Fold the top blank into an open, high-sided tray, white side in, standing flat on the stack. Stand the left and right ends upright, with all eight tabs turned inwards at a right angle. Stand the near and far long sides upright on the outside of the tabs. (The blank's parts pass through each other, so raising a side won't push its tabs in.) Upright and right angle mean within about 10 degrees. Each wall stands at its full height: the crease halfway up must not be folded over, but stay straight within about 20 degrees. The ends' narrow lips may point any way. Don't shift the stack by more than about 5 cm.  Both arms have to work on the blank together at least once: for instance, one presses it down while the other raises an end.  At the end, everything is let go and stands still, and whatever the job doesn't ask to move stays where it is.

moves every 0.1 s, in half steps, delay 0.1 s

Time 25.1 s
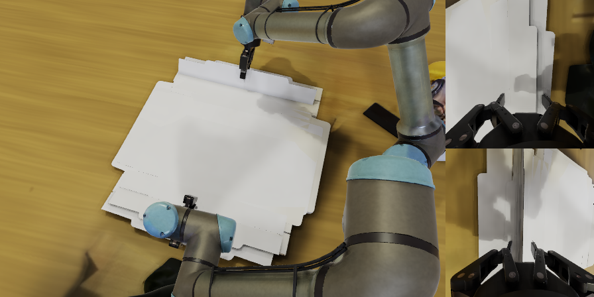C558 R521748490487591460472458414048 L476751347510594532471534411087

L503510503
L501504504
L502502506
L504500509
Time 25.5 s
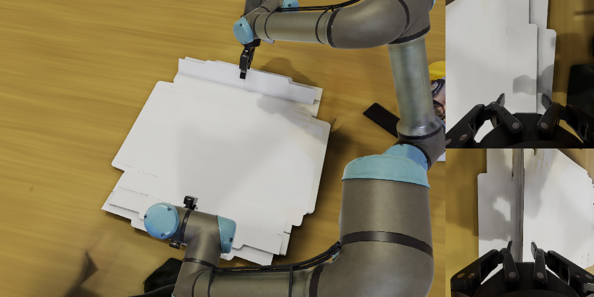C558 R521748490487591460472458414048 L476753347510594532471534411087

L505502513
R501500504 L504500516
R502500506 L504500516
R504500509 L503500518
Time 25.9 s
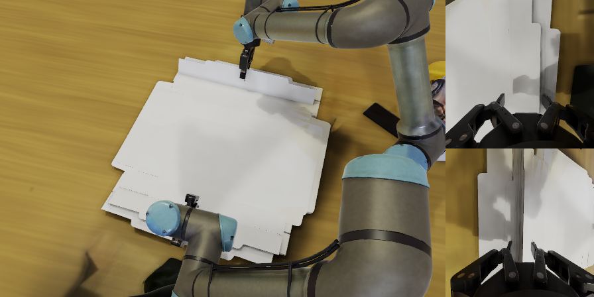C558 R521748491487591460472458414048 L477753349510594532471534411087

R506500510 L505500518
R506500510 L504494516
R506500510 L504488516
R504500511 L504482516
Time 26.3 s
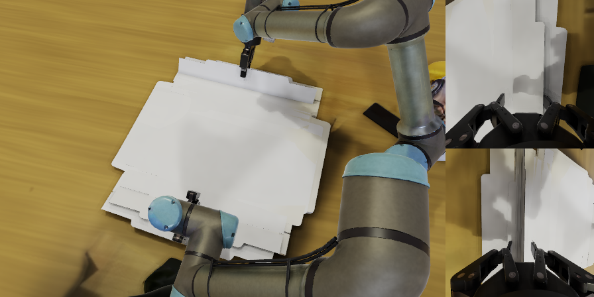C558 R522748492487591460472458414048 L477753352511594532471534411087

R506500510 L505478518
R506500510 L504478516
R505500509 L502478516
R503500507 L502482512
